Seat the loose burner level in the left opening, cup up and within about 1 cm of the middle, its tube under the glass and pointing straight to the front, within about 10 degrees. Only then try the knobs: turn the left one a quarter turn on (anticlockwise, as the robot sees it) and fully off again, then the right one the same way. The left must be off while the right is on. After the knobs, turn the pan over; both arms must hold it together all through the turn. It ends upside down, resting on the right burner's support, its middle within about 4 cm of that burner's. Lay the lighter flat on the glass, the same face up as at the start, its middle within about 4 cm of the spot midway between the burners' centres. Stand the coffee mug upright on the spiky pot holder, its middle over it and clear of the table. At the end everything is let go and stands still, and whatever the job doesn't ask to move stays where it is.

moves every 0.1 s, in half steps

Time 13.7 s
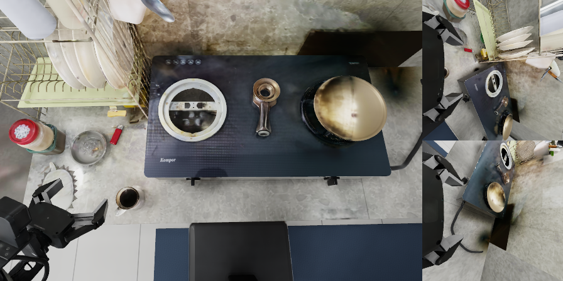C574 R647632269469559574592500538107e633647177 L431632265530559575593499464107e443640164

L510500505
L519502510
L543502522500504500500
L561502532498506501500
L590502545499510503500
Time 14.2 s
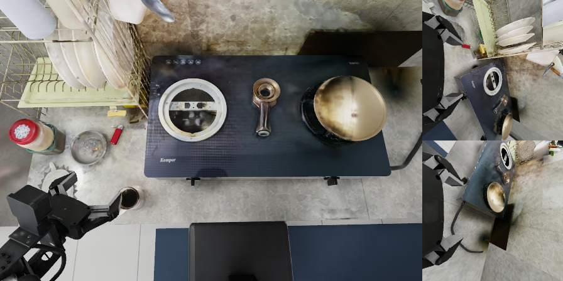C574 R647632269469559574592500538107e633647177 L441633270530560574593498463107e441642169

L606502554499510503500
L596502549501512502500
L573498534501508502500
L581502538496504501500e434456551
L601502552494504502500e417438574
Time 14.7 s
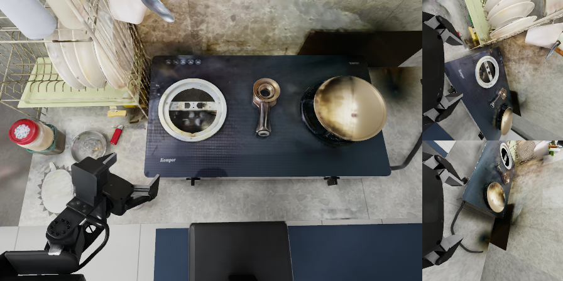C574 R647632269469559574592500538107e633647177 L460635281534561572591499458107e433640183

L633502563494508502500e400410587
L656506567491508504500e385374603
L664516566484506504500e383336626
L663532562478504504500e392288654
L622546546476498505500e444356647
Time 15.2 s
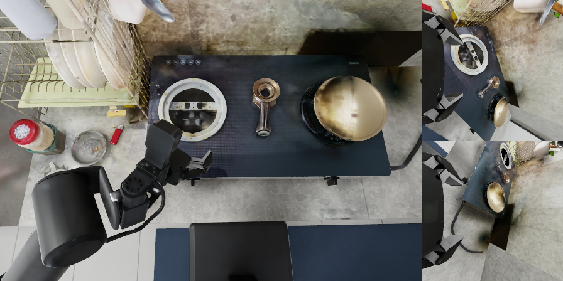C574 R647632269469559574592500538107e633647177 L488632294540560569586499450107e415620201

L582546535480494510500e493440635
L590542547482496513500e549522663
L617532556483500513500e594560687
L642520560485506512500e620558688
L645512554488510509500e622530659
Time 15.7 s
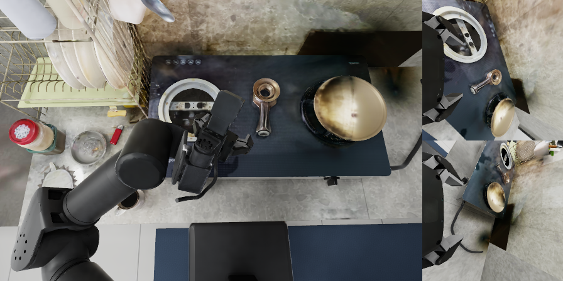C574 R647632269469559574592500538107e633647177 L515641306534573559588499452107e429623238

L605508541491508505500
L574510532493504505500
L547508523
L533506513496500501500
L516502509e507480519
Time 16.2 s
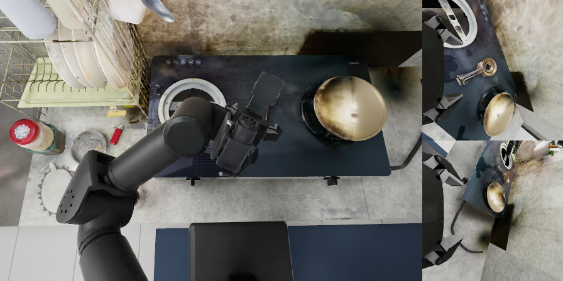C574 R647632269469559574592500538107e633647177 L529643312533577555587499450107e444624252

L513500506e499476515
L501500504
hold
hold
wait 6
L504506511499498503500
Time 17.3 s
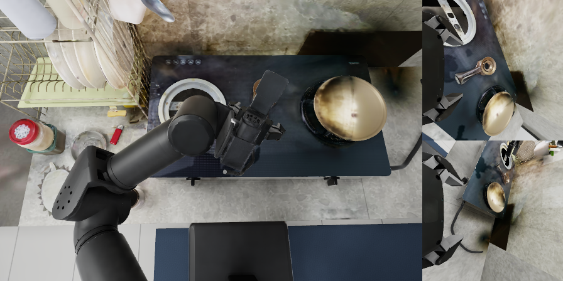C574 R647632269469559574592500538107e633647177 L531643312533577555587498450107e443621254

L508510521499496503500
L519520544496490501500
L527528565494484502500
L536536583491480504500e566488544
L539540592491478504500e578482548
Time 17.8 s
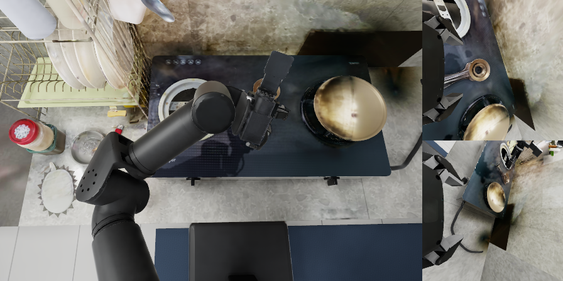C574 R647632269469559574592500538107e633647177 L536650328523581555593499463107e454621261

L532540580493484505500
L528540558494490502500
L518542542496494501500
L515544535
L511536524
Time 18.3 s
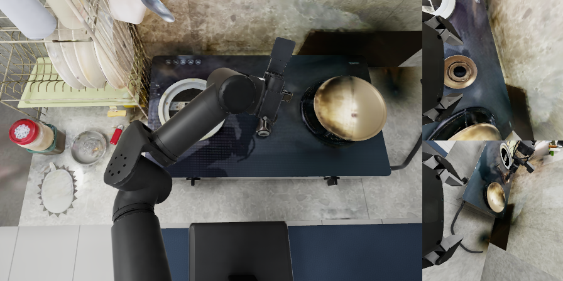C574 R647632269469559574592500538107e633647177 L541660341518582554595499469107e466619266

L510528515
L509514507
L506504500
L506498498
L504498499
L504498499
L504498499
L504498499
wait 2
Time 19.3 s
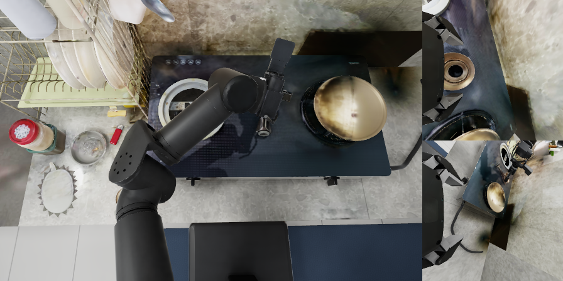C574 R647632269469559574592500538107e633647177 L542663343518583553595499469107e468619266

L502500499500500500460
L502500499500500500460
L500500500500500500460
L498500501500500500460
L498500501500500500460
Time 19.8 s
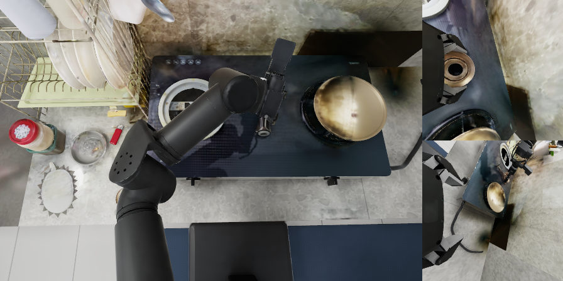C574 R647632269469559574592500538107e633647177 L542663343518583553595499469079e468619267

L500500500500500500460
L498490501
L498478501
L486452503
L476434505504498499490
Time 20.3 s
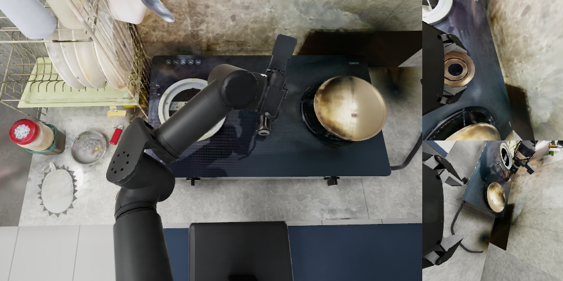C574 R647632269469559574592500538107e633647177 L541658342518583553595499469079e466618267

L438450513508496499490
L409476513508496499490
L390496514509492501490
L395498510508494499490
L398498508508494499490
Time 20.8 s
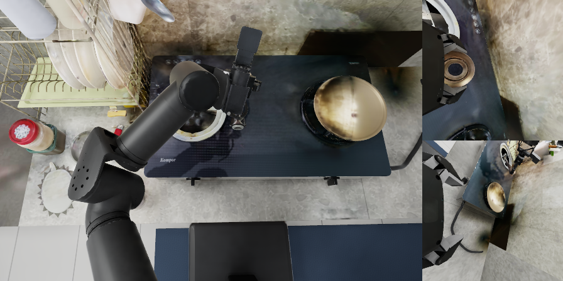C574 R647632269469559574592500538107e633647177 L521653345517579559596500472079e452616262

L393496511509494501490e441512458
L395498510508494499490e445512457
L395498510507494497490
L395498510511494500490
L398500508513494499490
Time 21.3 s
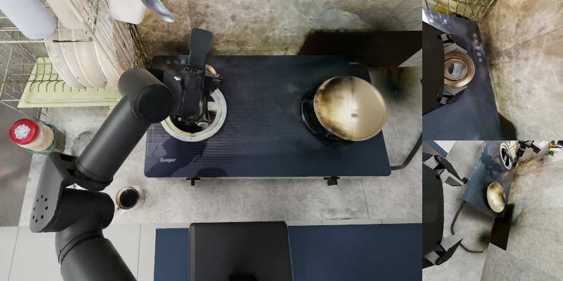C574 R647632269469559574592500538107e633647177 L492652348514573567597502477079e435618249

L435518499528496500490
L465530492541496502490e459548413
L497548465530502499490e473548423
L501548457516502498490
L501536457502500499490
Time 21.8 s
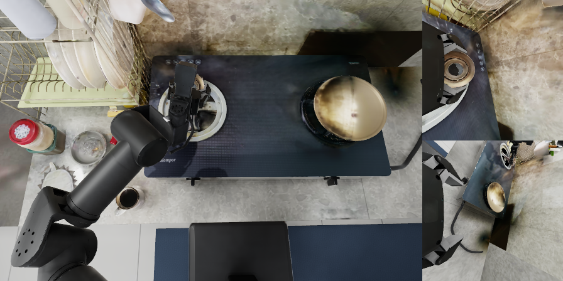C574 R647632269469559574592500538107e633647177 L485659344512555583598507481079e427624234

L503532456491500499490
L502528465483500500490
L496528472477500502490
L497518486481500501490
L499510496485500499490
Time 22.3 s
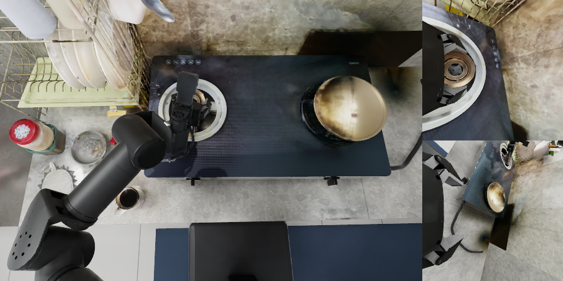C574 R647632269469559574592500538107e633647177 L485667336513568572598504479079e426624233

L500506500489498500490
L497500503
hold
hold
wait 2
L499502503493500498490
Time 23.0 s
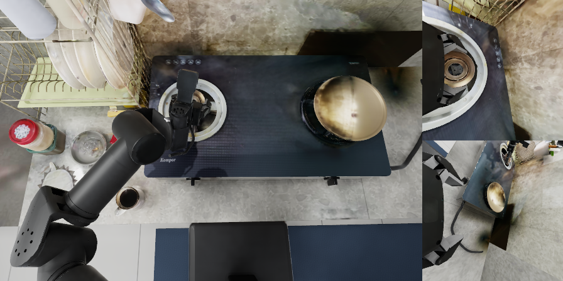C574 R647632269469559574592500538107e633647177 L485668336512571569598503479079e427623235

L501506502487502499490
L500506504485502499490
L500508504483502500490
L500508500483502500490
L502504499487500501490
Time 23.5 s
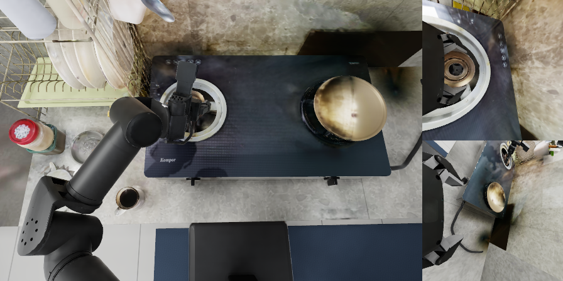C574 R647632269469559574592500538107e633647177 L485670336513580558597500478079e430622240

L500502494
L502502489
L501502485
L500502483
L500504483
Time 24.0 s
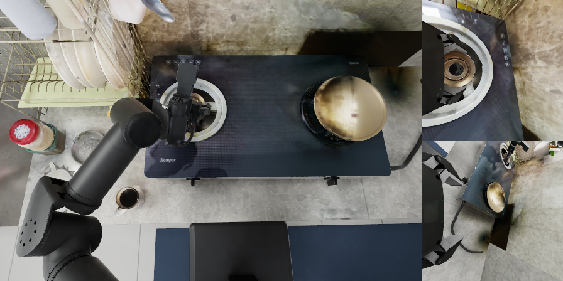C574 R647632269469559574592500538107e633647177 L485670333513581557598500478079e429622239

L500506483502500499490
L498508484
L497510482504502500490
L499508487
L499506492
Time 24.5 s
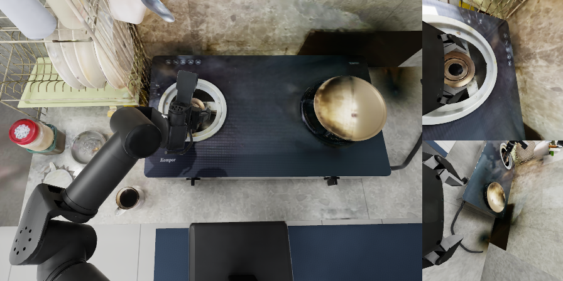C574 R647632269469559574592500538107e633647177 L485671330514580559597500477079e427622236

hold
hold
R495504498502502499460 L499502498498500501518
R489508498503502501460 L499502498498500501518
R474516495505504502460 L499498498500500500516
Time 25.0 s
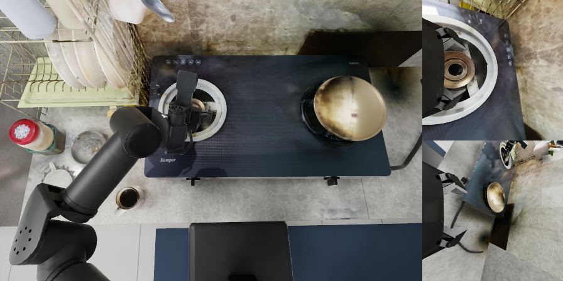C574 R646633269470558576593500537074e628648175 L485671330514580559597500477093e427622235

R465522492509508501460e434518467 L500496496500500500505
R448534488512512504467e388522453 L497478482
R441542480514514503478 L492464469
R426550479517516506491 L489450449503498501500
R421556472517518506500 L489444431
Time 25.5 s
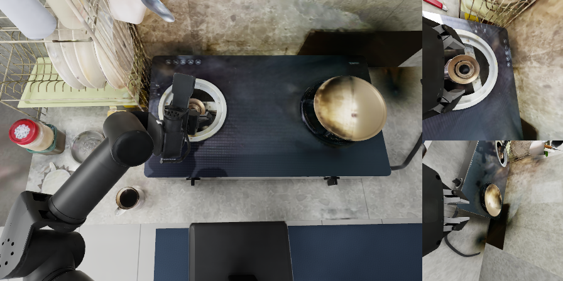C574 R633640268476547585595495529035e606645158 L484663322513579560598500478096e422617230

R415568462518526508500e510200267 L497458401510494498500
R402580451520534518500e489232329 L500474382516490498500
R397588443520538525500e477296395 L506494357515492499500e447424389
R394592442518534525500e470378449 L505496355515490499500e456386407
R398596455516522520500e473466485 L507500350515490499500
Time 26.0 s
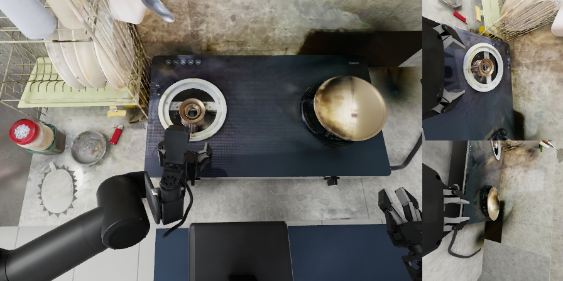C574 R613655262494528596600496508035e604609131 L483654294508566575599500489096e410601209

R410594476514512514500 L510504345512492498500
R435586497514506508500 L510532346511490496500
R447584507513504506500e507572529 L506556352514488497500
R461574510511502502500e527566532 L504602387513488495460
R466564511509500501500 L501634418514488497460
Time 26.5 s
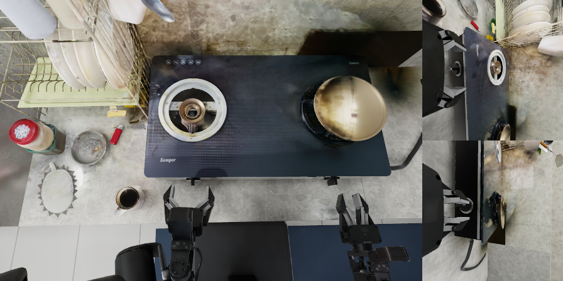C574 R599675261498516599600500502035e602621135 L485663266503549587600499497076e409599200

R476546509507500502500 L497632448508490499460
R483534506e533532524 L496602474506492500468
R489522504e550520520 L498568488504496500480e525556454
R488516502502496499500 L499546492503498501490e519538461
R493510503 L495526493
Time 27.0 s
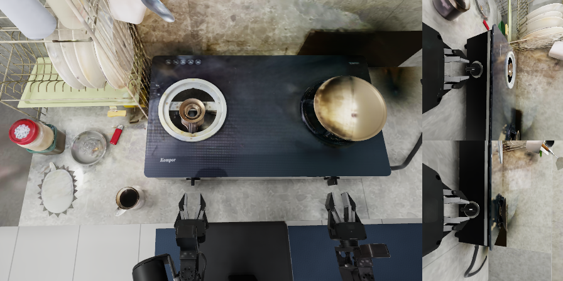C574 R596682262498513599600500502035e608628140 L485682261499544590600499502035e415618190

R496508501e542508514 L499516496
Re541504512 L499506498
R494502500 L499504498
hold
hold
